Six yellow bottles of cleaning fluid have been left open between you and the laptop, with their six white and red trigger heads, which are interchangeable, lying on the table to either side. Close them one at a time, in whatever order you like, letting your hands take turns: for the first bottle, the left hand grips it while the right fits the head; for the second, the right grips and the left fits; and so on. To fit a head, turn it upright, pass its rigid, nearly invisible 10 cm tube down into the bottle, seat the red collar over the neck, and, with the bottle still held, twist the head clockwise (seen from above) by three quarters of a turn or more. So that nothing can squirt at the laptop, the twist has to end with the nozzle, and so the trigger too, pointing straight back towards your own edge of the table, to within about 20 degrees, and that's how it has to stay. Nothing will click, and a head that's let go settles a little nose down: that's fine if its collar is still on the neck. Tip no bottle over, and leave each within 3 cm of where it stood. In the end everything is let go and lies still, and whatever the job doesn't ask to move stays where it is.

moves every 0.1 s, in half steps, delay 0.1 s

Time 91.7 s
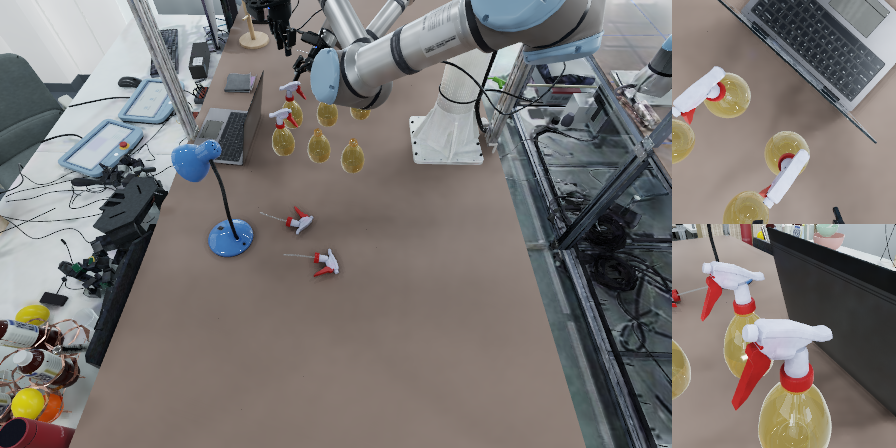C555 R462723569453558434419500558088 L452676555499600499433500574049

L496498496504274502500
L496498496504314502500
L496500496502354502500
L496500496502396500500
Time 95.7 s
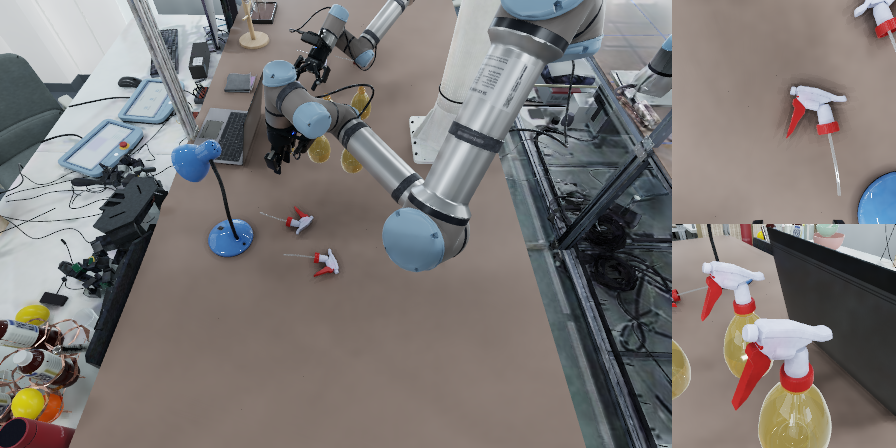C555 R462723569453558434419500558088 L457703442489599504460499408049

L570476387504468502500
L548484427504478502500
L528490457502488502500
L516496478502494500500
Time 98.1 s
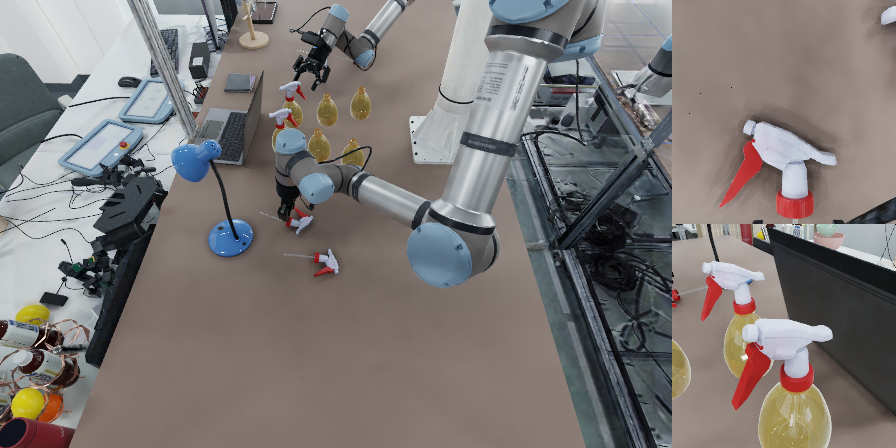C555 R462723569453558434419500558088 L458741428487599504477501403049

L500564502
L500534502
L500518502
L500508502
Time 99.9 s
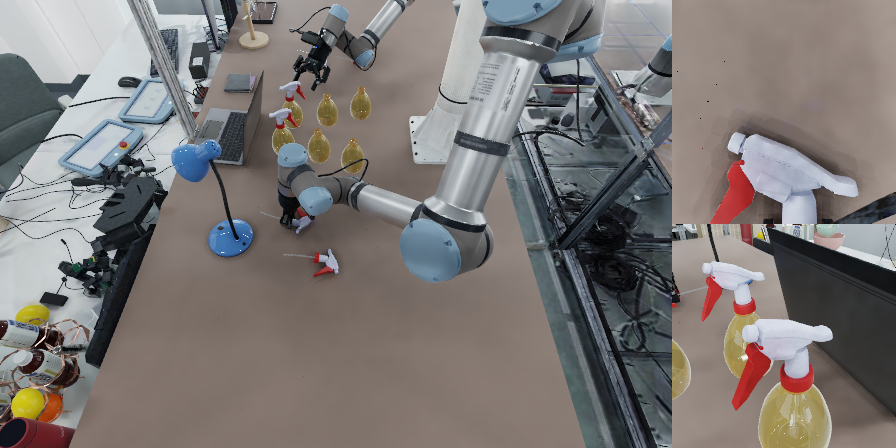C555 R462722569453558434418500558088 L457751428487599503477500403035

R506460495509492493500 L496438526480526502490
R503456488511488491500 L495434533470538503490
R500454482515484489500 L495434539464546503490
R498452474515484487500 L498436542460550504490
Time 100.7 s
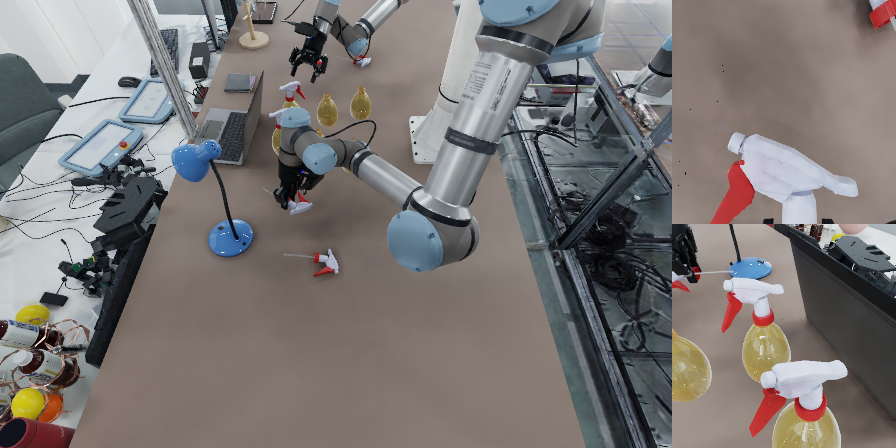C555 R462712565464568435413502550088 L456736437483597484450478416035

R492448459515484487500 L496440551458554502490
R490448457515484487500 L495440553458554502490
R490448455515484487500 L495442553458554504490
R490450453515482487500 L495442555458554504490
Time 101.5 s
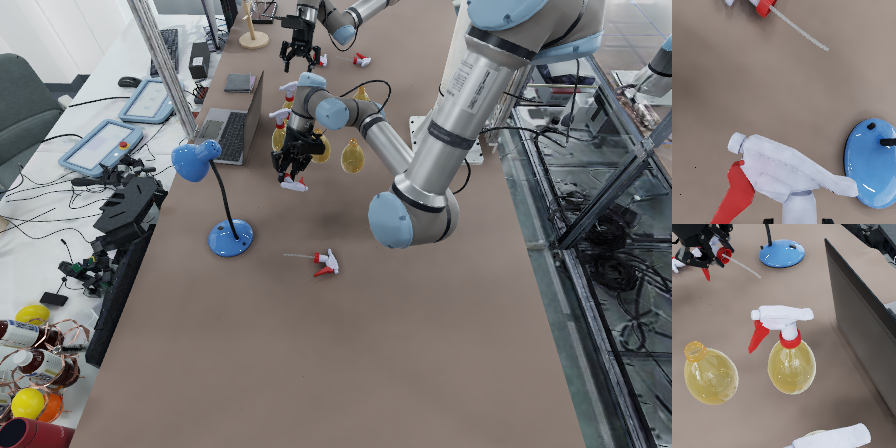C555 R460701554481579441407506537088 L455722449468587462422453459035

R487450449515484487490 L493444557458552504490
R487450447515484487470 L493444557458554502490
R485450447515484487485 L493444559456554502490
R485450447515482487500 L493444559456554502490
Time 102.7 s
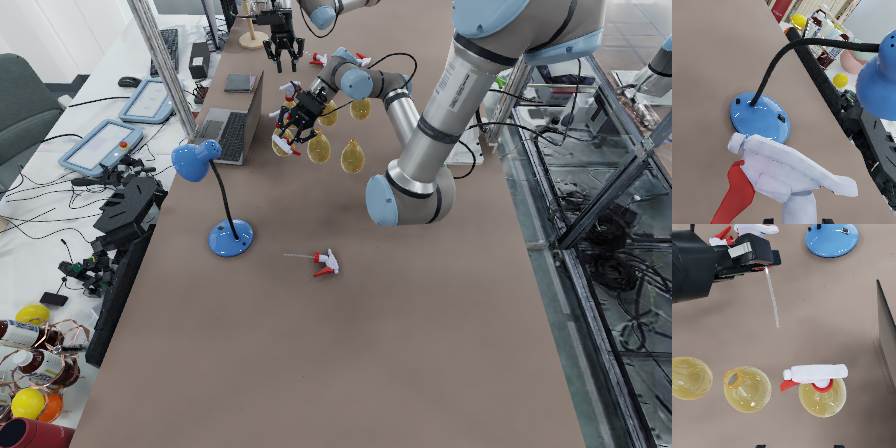C555 R455683535507590456403517520049 L453702470435561455424450543035

R483448441515482487500 L494446563458552504490
R483448441515484487500 L494446563458554504490
R483448441515484487500 L494446563458554504490
R483448439517484486500 L494446563458554504490
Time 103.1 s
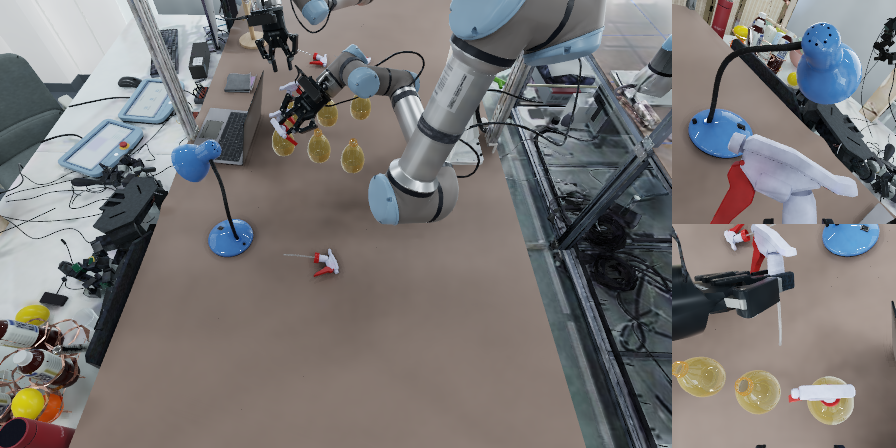C555 R453677528515592463403521514049 L452696478425553461437459566035

R485448439517484486500 L495448561458554504490
R485448439515482487500 L495450561458552504490
R485448439515482487500 L495450561458552504490
R483448439515482487500 L495450561456552504490
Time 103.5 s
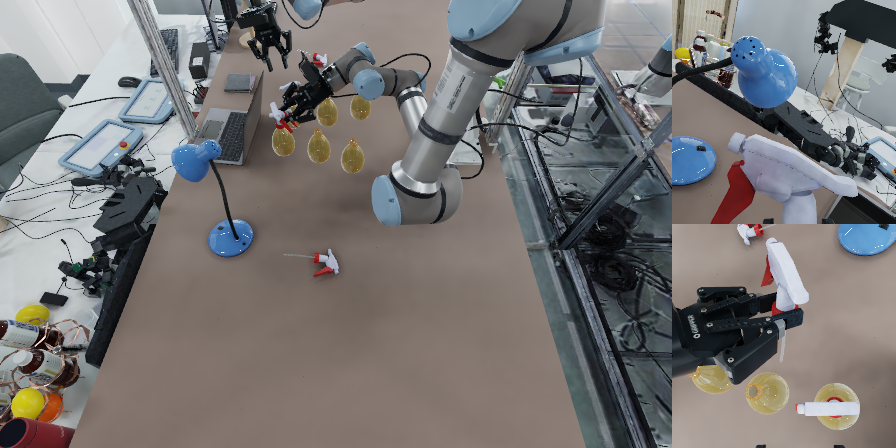C555 R451671520522593470404526509049 L452689486416546471455472585035

R483446439515484487500 L495450561456554504490
R483446439515484487500 L495450561456554504490
R483446439515484487500 L495450561458554504490
R483446439515484487500 L495450561458554504490
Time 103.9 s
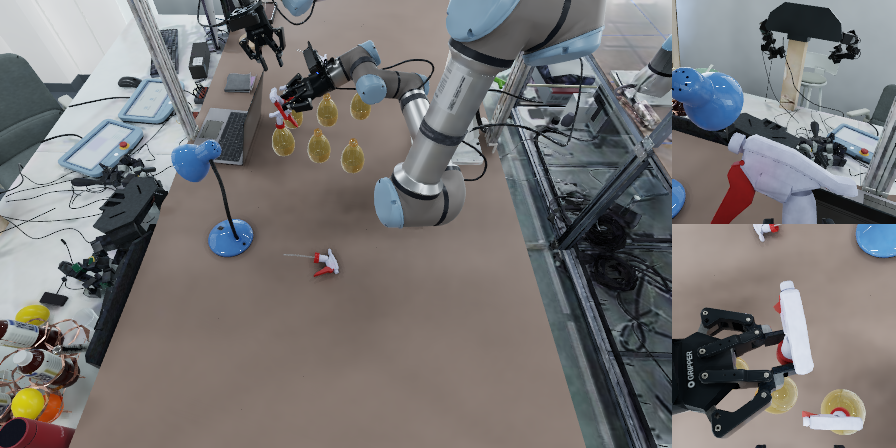C555 R448665513529593478405531504049 L451683493410540483476488596035

R483446439515482487500 L496450563458552504490
R488458453511486489500 L494454547468540503490
R493470468507490491500 L491462533478526502490
R498484480506494495500 L489470517488514501490
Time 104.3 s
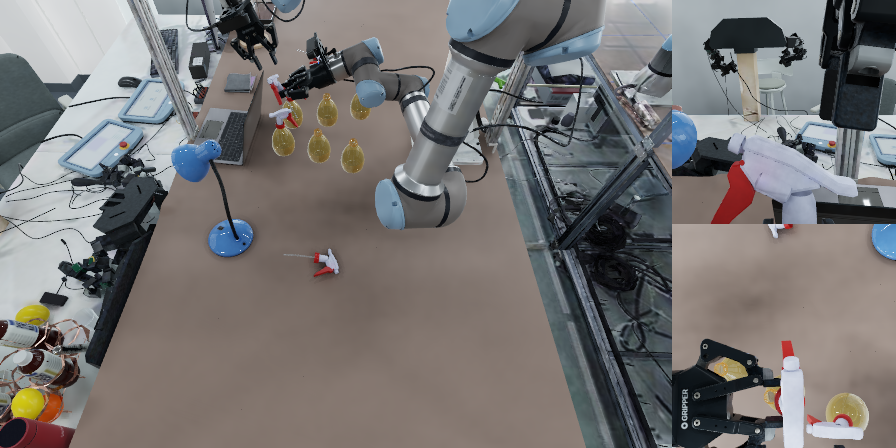C555 R446660506535592485407536499049 L451677501407538496497504600035

R501492490 L487472509494508501490
R501496494 L488474505
R504498496 L488476503
R504500496 L490480501
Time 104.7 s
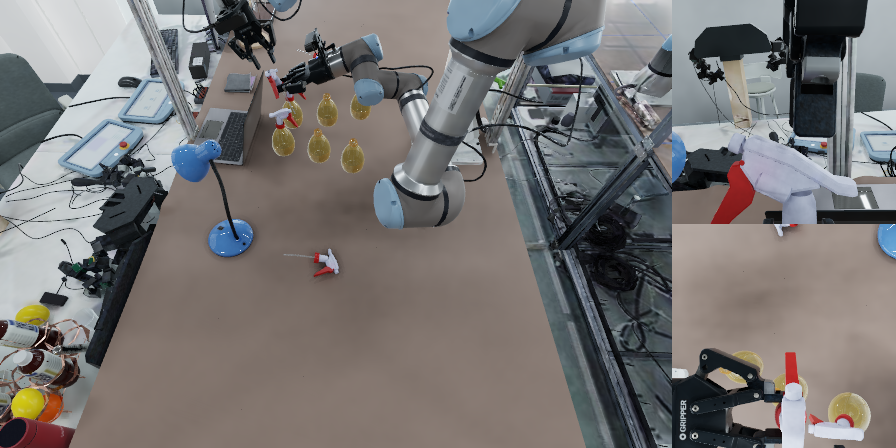C555 R446658505537592488407537498049 L450674502407537498502508600035

R504502498 L490482501
R504502498 L490482501
L492484501
L492486501
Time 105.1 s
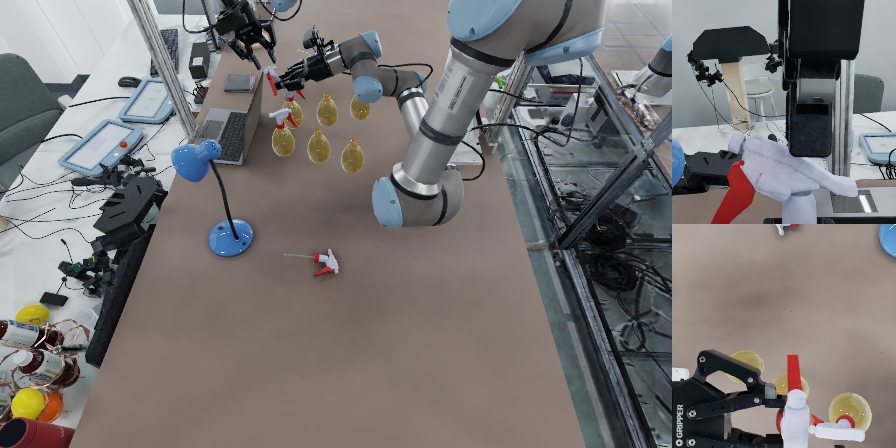C555 R446658504537592488407537498049 L449671503407537499502508600035

L492486501
L492488501
R498502504 L494490499
R498504504 L494490499
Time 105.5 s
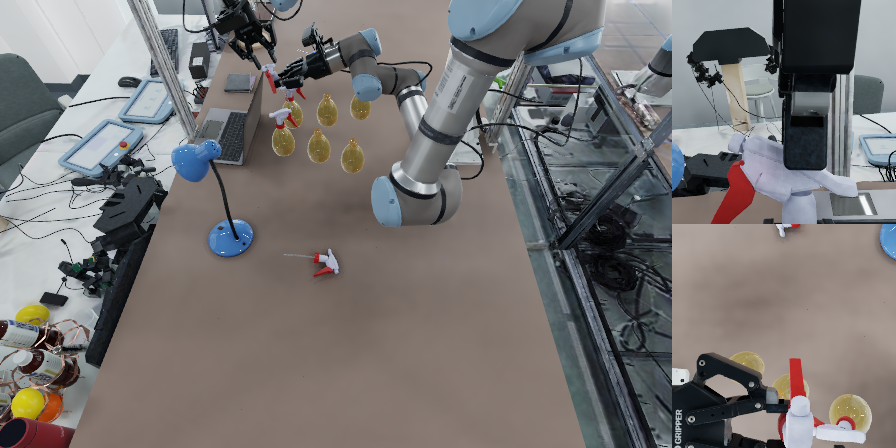C555 R446657504537592488407537498049 L448670503407537499502508600035

R498504504 L494490499
L494490499
L494490501
L494492501
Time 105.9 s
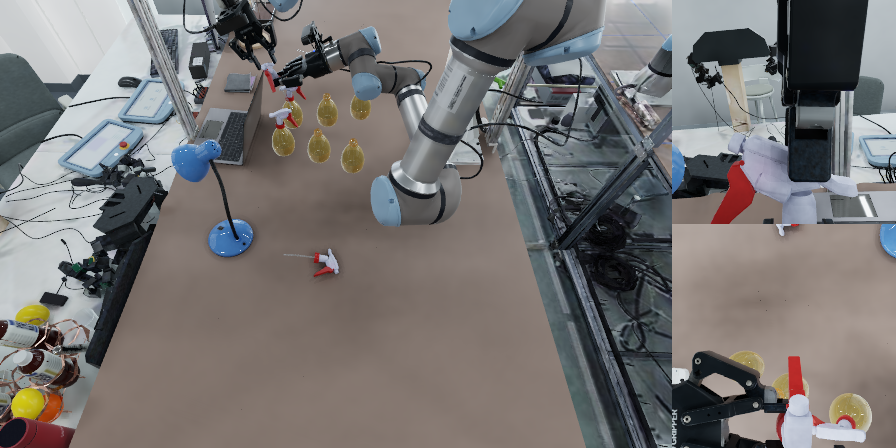C555 R446658504537592488407537498049 L448669503407537499502508600035

L494492501
L494492499
L494492499
L494490499
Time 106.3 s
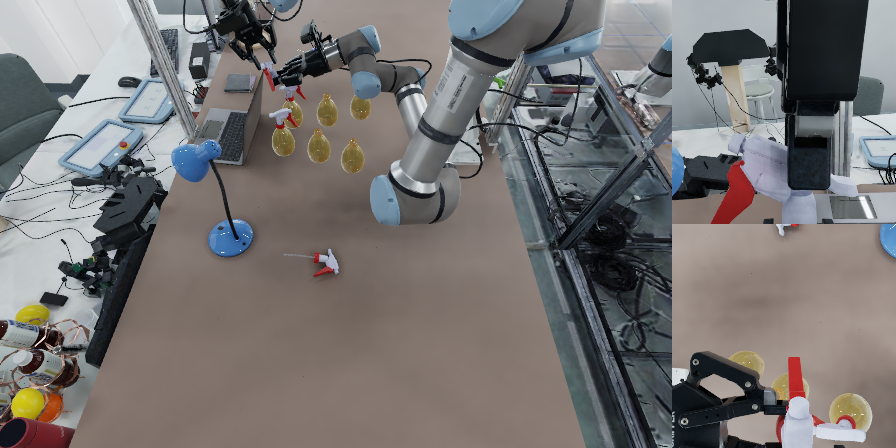C555 R446658504537592488407537498049 L448668503407537499502508600035

L494490499
L494492499
L496494498
L496496498
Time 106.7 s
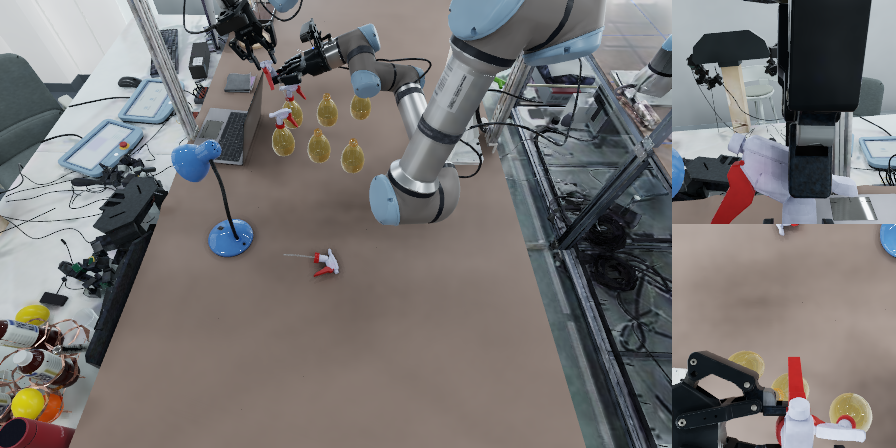C555 R446658504537592488407537498049 L447667503407537499502508600035

hold
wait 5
R500496496498500498500
R502492496
R501492494
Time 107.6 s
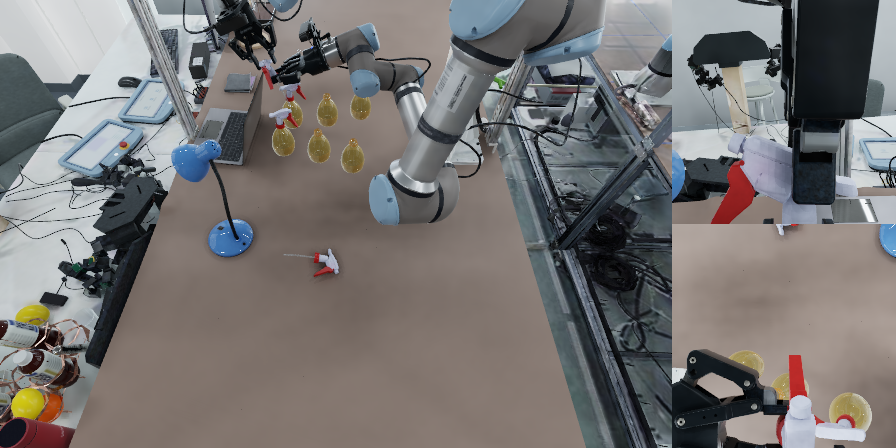C555 R446658504537592488407537498049 L447667503407537499502508600035

R502494496
R502496498498502500460
R502498498498502500460
R500498498498502500460
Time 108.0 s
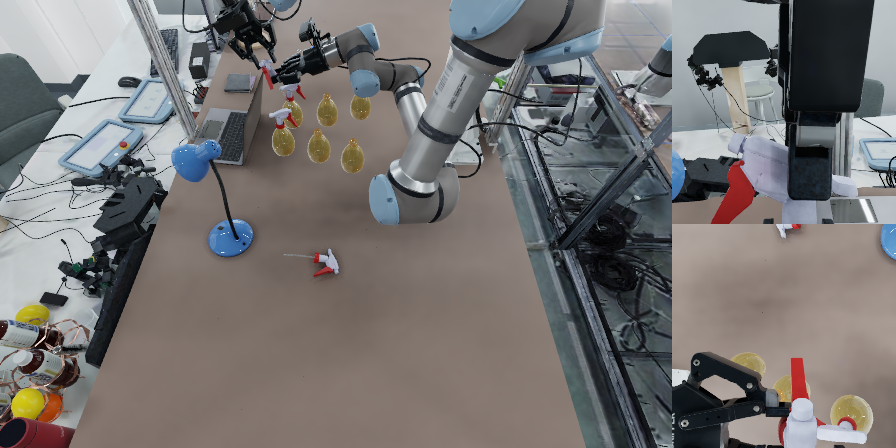C555 R446657504537592487407538498049 L447667503407537499502508600035

hold
R498504504500500500460
R500502502500500500475 L502500502
R500502502500500500483 L500500500500500500517
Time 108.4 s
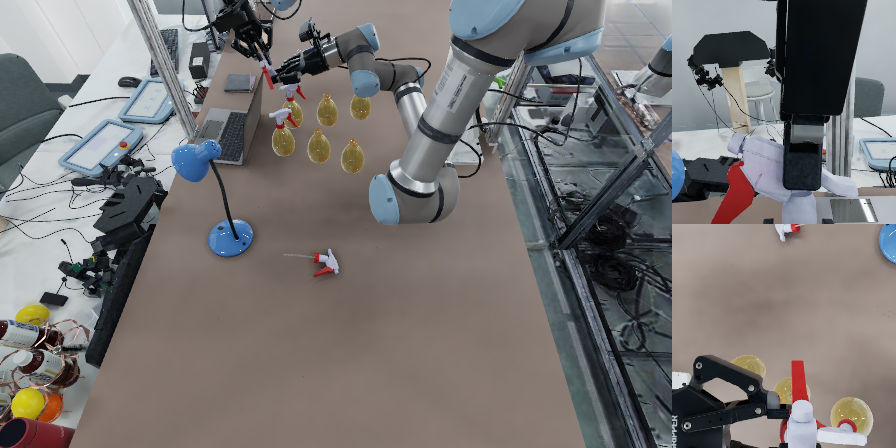C555 R446657504537592486407537498018 L447667503407537499502508600035

R500500502500500500483 L500498500500500500517
R500500502502500500483 L500498500500500500517
L500498500500500500517
L500498500500500500512
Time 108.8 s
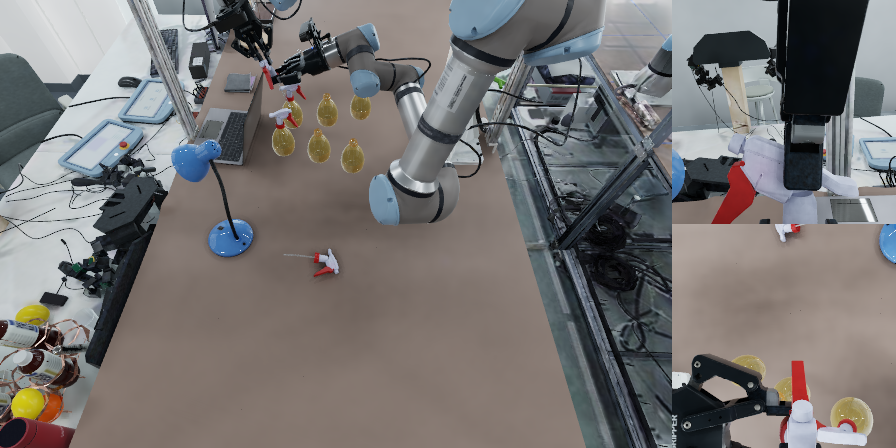C555 R446657504537592486407537498018 L447667503407537499502508600046

hold
R492474499 L534474501
R484450499 L566452502
R476432504 L599434503500500500535
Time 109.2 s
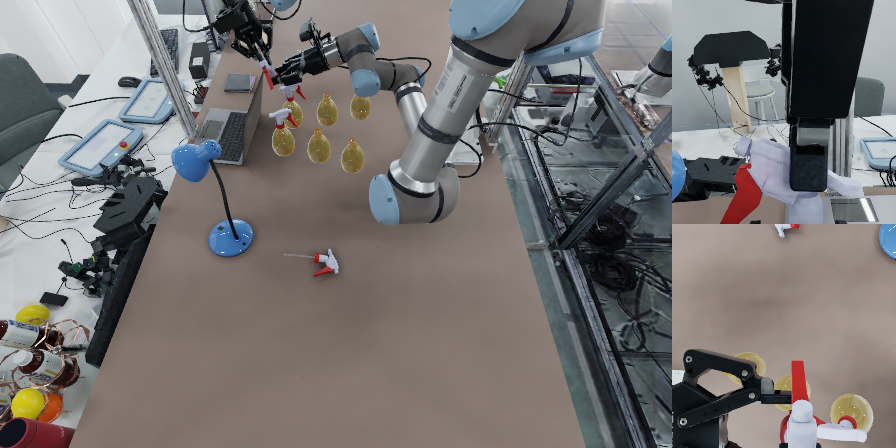C555 R446657504537592487407538499017 L448666503407537499502508600052

R470420507 L619422502500500500535
R476436506 L596440499500500500535
R484454503 L568458498500500500535
R490472501 L540476498500500500522
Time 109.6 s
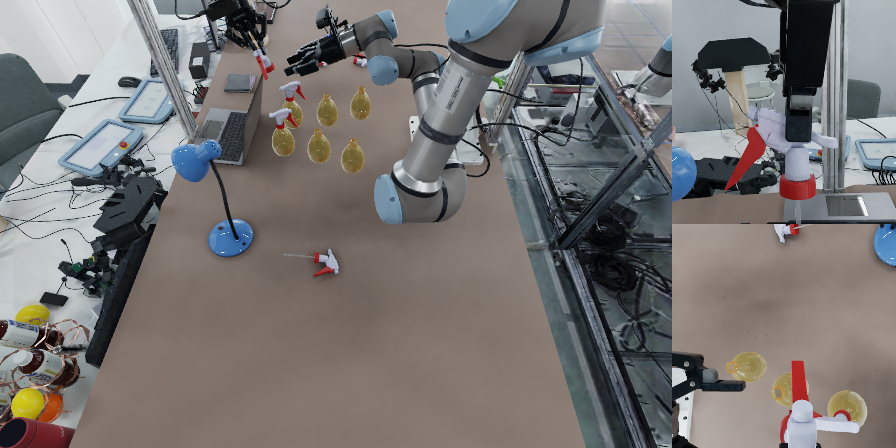C555 R443649505537592487407538499017 L460658504407537499502508600073

R496484500 L520488498500500500507
R498492498 L510496499
R500494498 L504498500
hold
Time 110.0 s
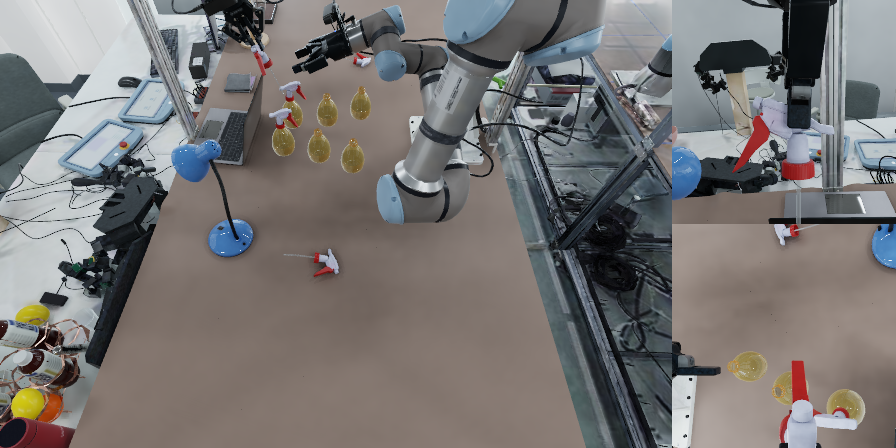C555 R442647506537592487407538499017 L463655503407537499502508600087

hold
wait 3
L498508502
L497526510502496496500
L496554522503492492500
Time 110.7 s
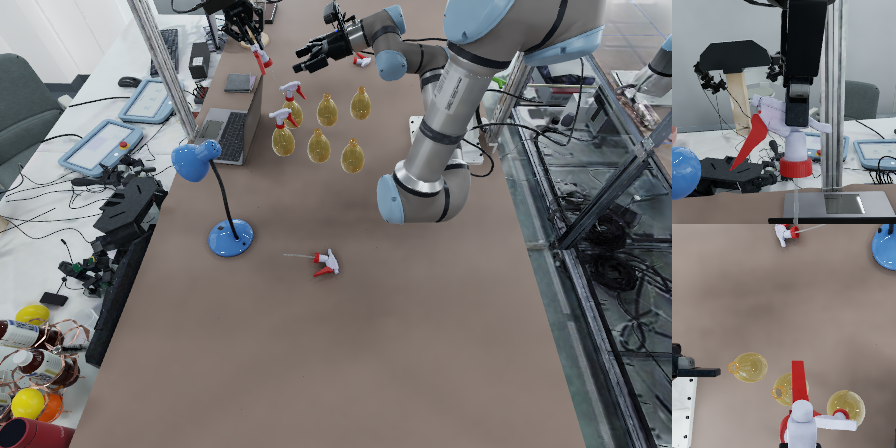C555 R442646505537592487407537498017 L464655504407537499502508600087

L495586537507486485500
L496618551508478481500
L499648558510472477500
L505672562512464473500
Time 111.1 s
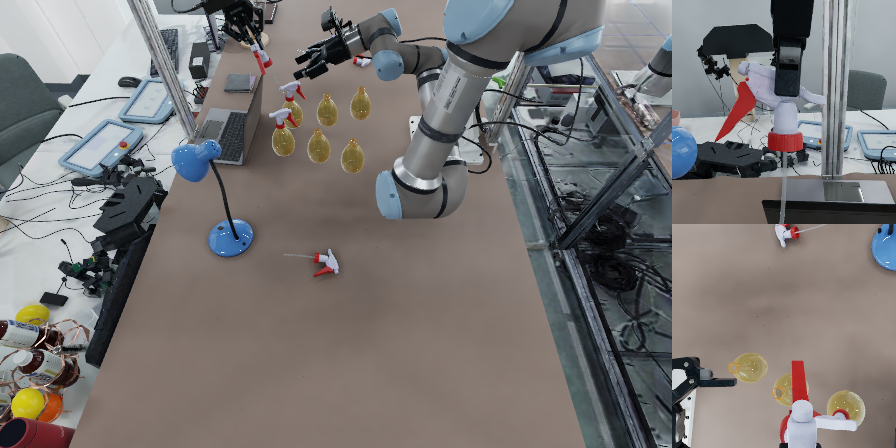C555 R442646505537592487407537498017 L463665507409542495497505600087

L512690563512456473500
L521698558512448473500
L531700551512442475500
L540694543510436477500
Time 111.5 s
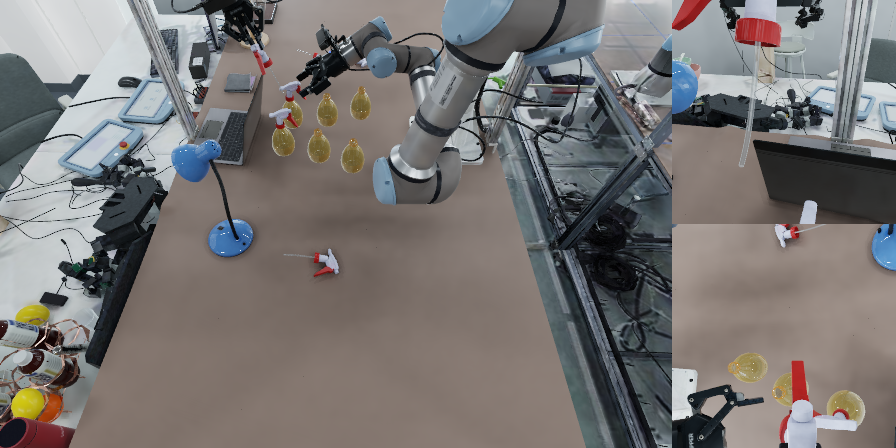C555 R442646505537592487407537498017 L464687515417552482480502598087

L551682532506430481500
L560664521503426488500
L569644510501424494500
L574620501498426500500
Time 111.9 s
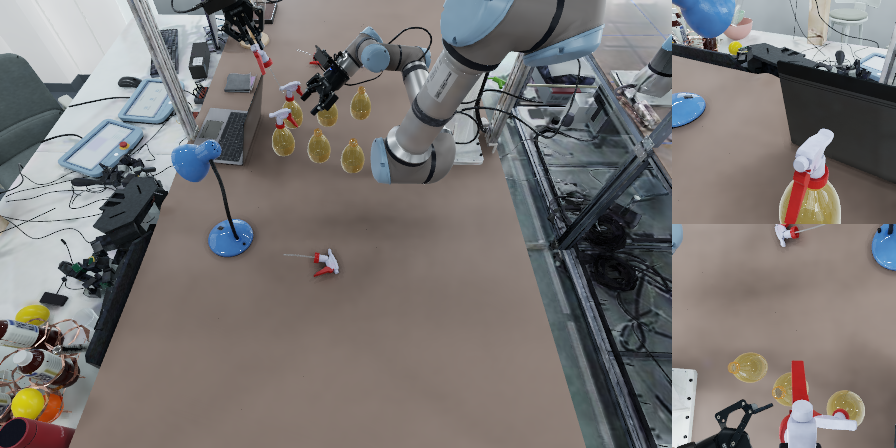C555 R442646505537592487407537498017 L469710519429560462454501589087

L576598495494428505500
L576576491493434509500
L571556488491440511500
L565538488491450513500
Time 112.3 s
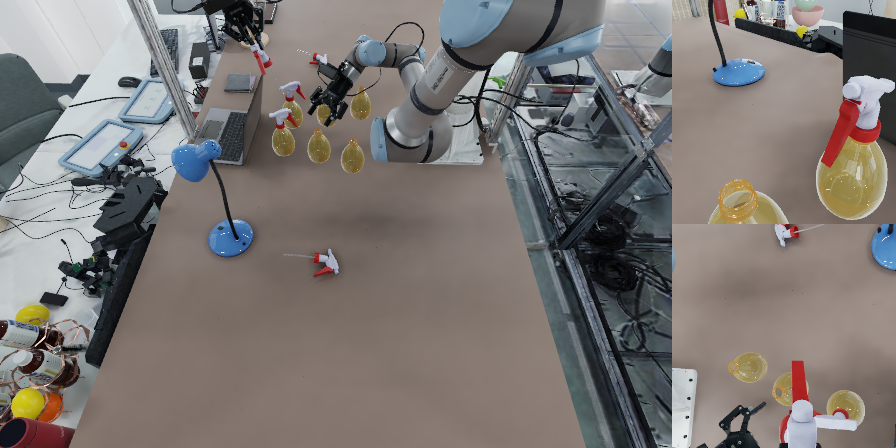C555 R442646505537592487407537498017 L478723518443559442430502571087

L555524489491460511500
L541514492493470509500
L528506496497480506500
L516502499498488504500
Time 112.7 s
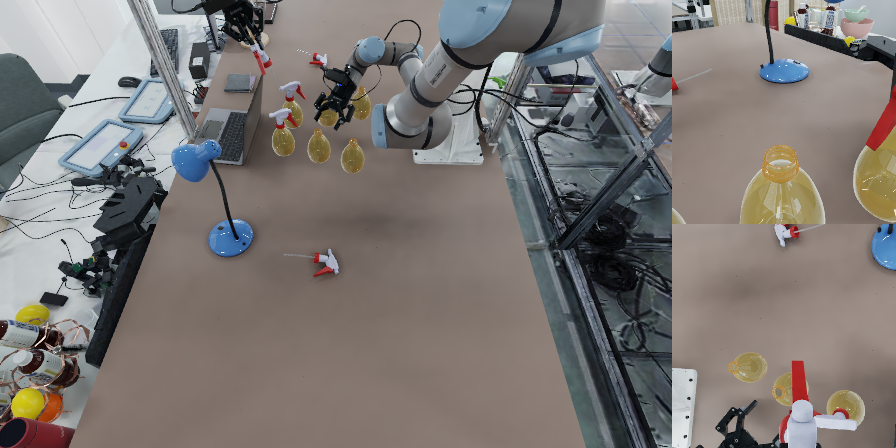C555 R442646505537592487407537498017 L485727517452554431418501557087

L508500501498494502500
L504500502
hold
hold
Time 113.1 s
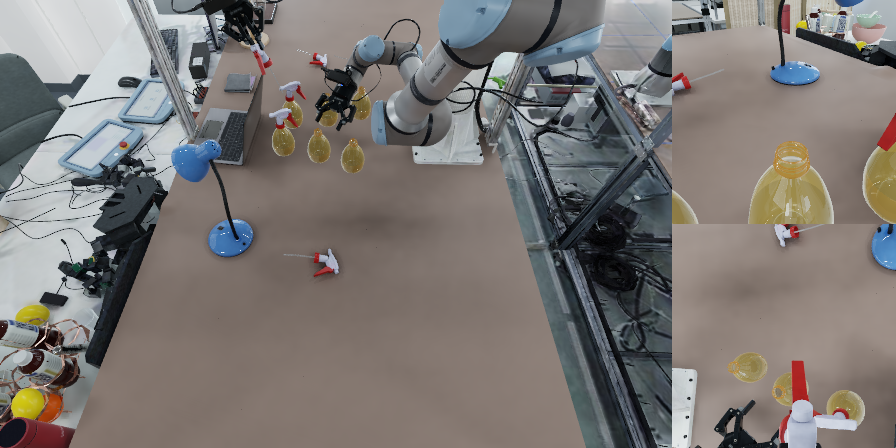C555 R442646505537592487407537498017 L486727517454553428416500554087

hold
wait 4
L489524485
L468578451
L444630413
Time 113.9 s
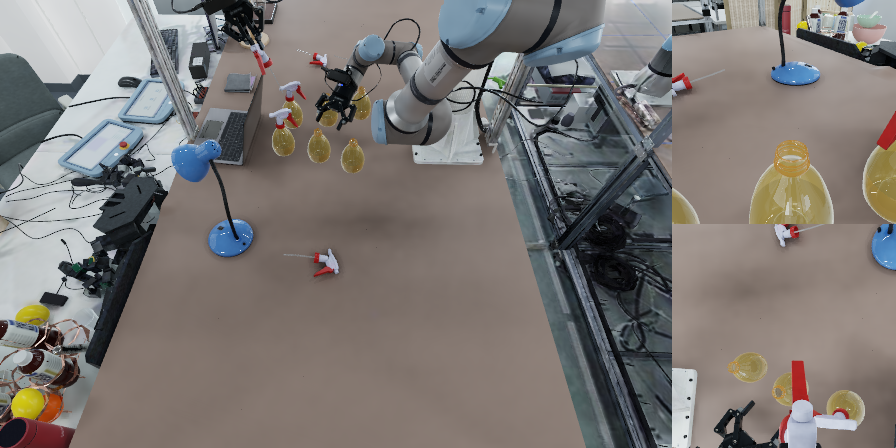C555 R442646505537592487407537498017 L486728517454553428416500554087

L436644395
L448616412
L464576437
L478542460
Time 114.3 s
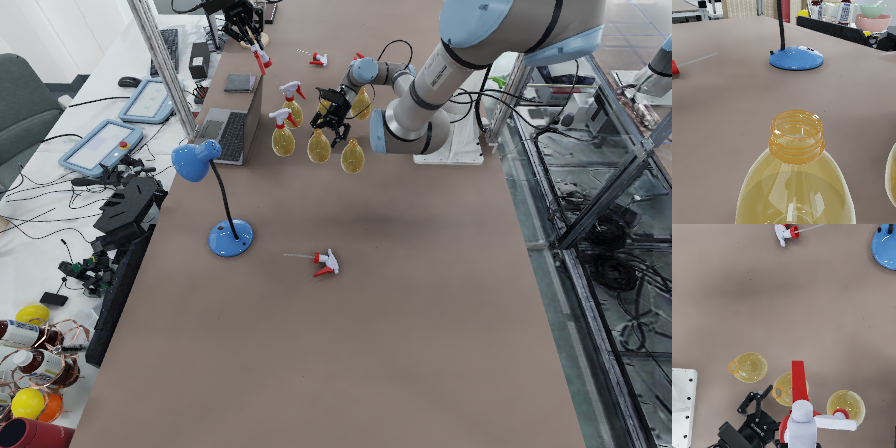C555 R442646505537592487407537498017 L480743508454553429416500554087

L488522477
L493510485
L493506489
L495504492
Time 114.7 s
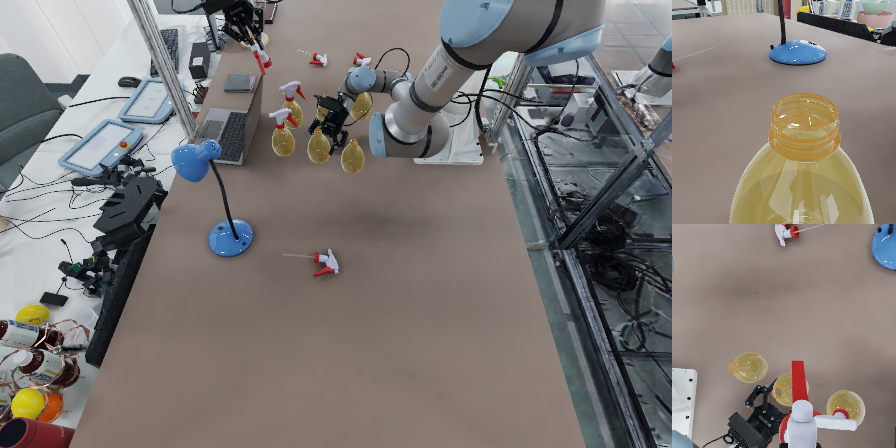C555 R442646505537592487407537498017 L479746504454553429416500554087

L497502494
hold
hold
hold
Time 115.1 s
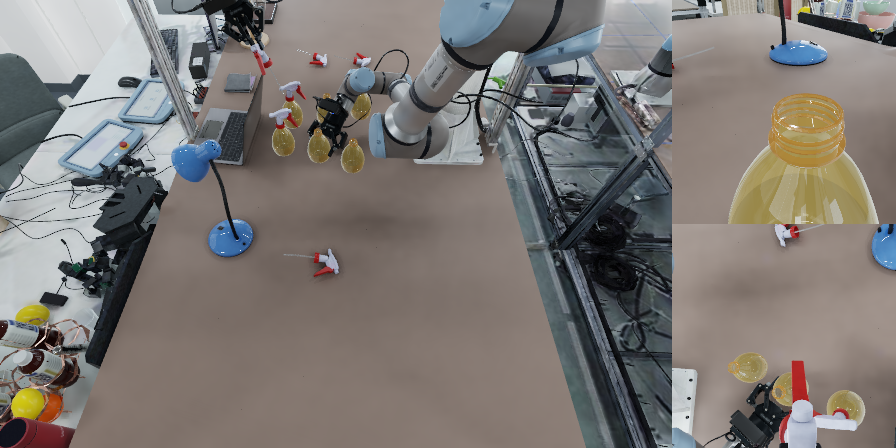C555 R442646505537592487407537498017 L478747503454553428416500554087

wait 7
R504508500500498500490
R516526497502490504490
R534554493505482510490
R556584493508472517490
R580610491508462525490
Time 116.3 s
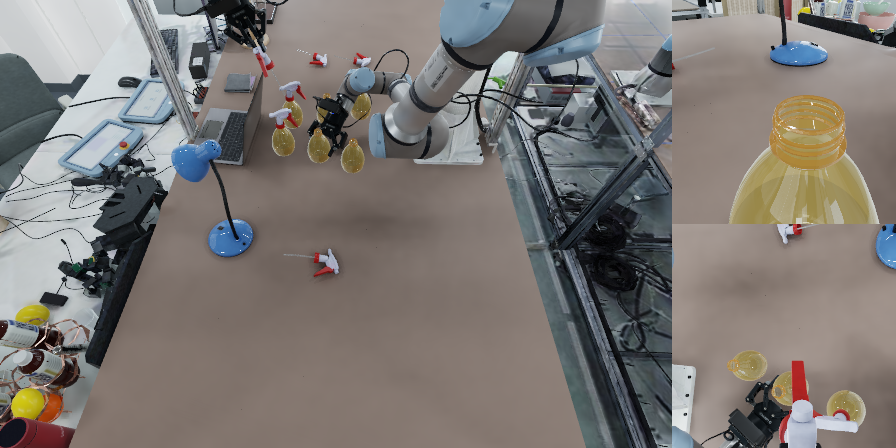C555 R444649505536592489407536495017 L478747503454553428416500554087

R600626491509456531490
R618632492507450537490
R630628496506450540490
R637614500502452542490
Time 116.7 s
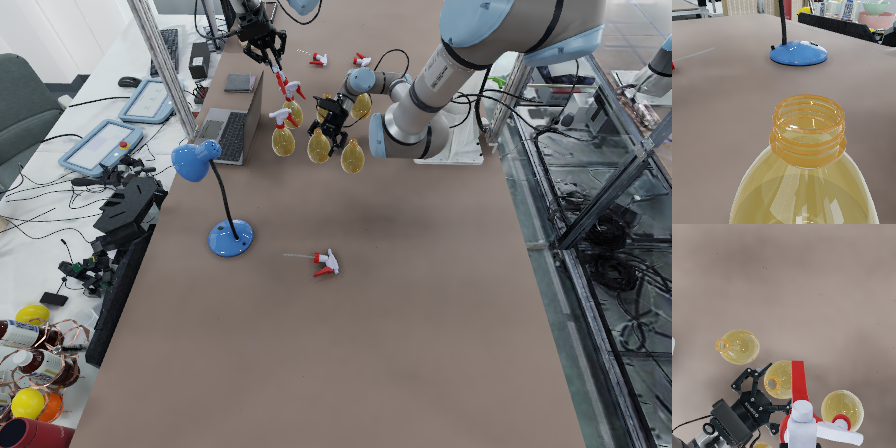C555 R455663503526596498405525480017 L478747503454553428416500554087

R635596504500456542490
R627576509495462539490
R609556510495468533490
R583536511494478525490
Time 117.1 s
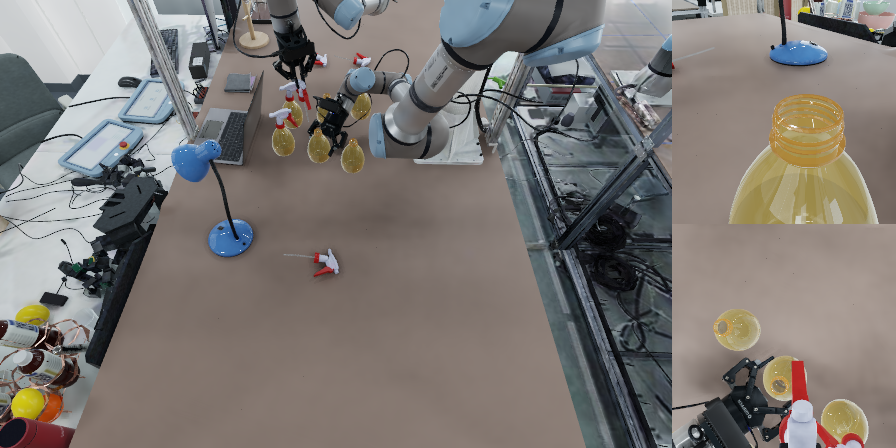C555 R471675504509600502408509462017 L478747504454553428416500554087

R555522507495486516490
R531512505497492510490
R514506503499496506490
R506504501
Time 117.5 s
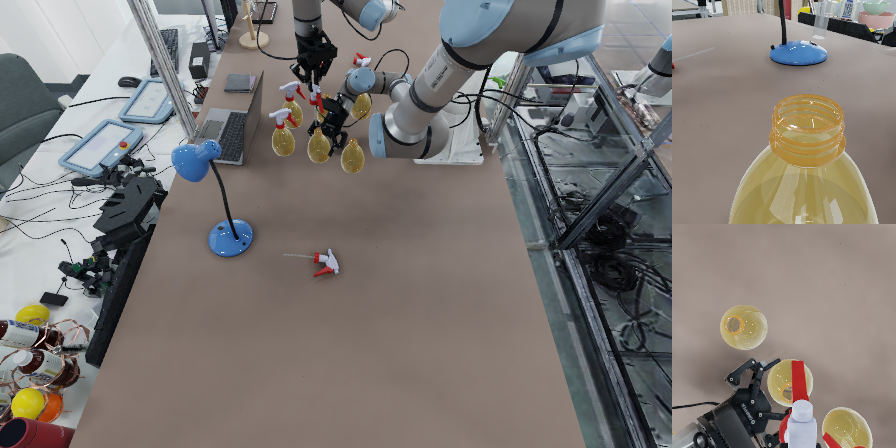C555 R479679504501600500411501455017 L478747504454553428416500554087

hold
hold
hold
hold
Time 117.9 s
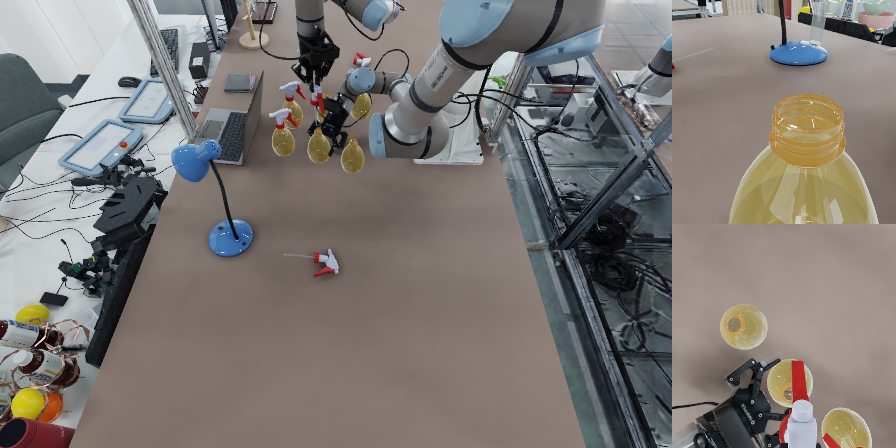C555 R480679504500600500411500454017 L478747504454553428416500554087

hold
hold
R500500502 L498500500500500500473
R502502502 L498500500500500500473
R502504502 L498500500500500500473
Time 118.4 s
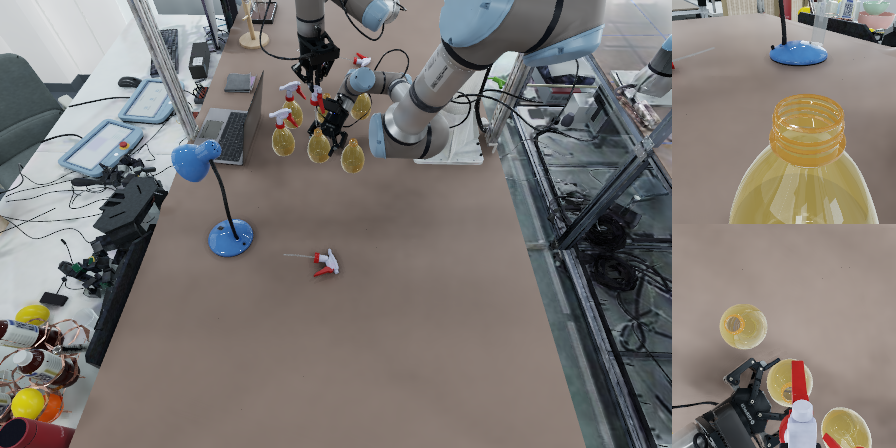C555 R480679505500600500411500454017 L478747503454553428416500554087

R504504502
R504506502 L500498500502500500477
R506506501 L500498500502500500477
R504506502 L500498500502500500477
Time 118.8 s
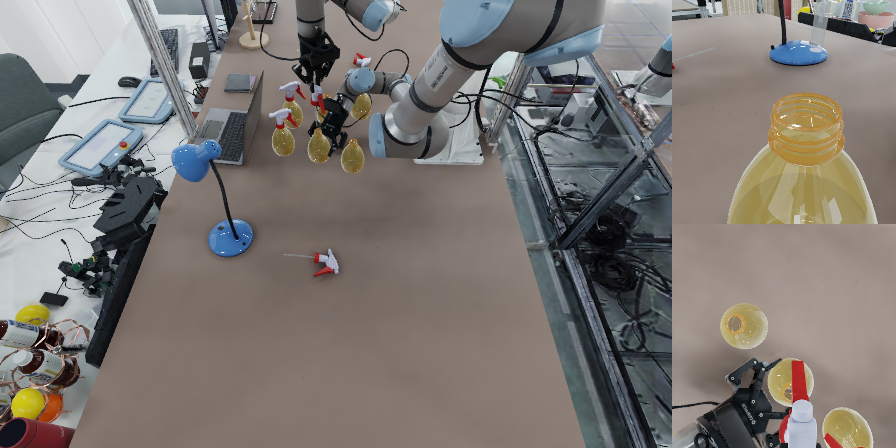C555 R480680505500600500411500455017 L478747504454553428416500554083

R504504502
hold
hold
hold
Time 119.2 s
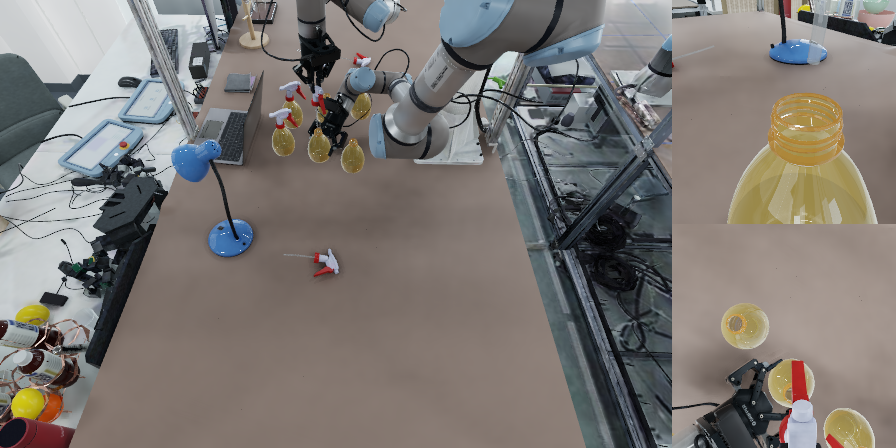C555 R480680505500600500411500455017 L478747504454553429416500554083

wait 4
R498534498
R495610494
R495686494
R498706498
R500668500
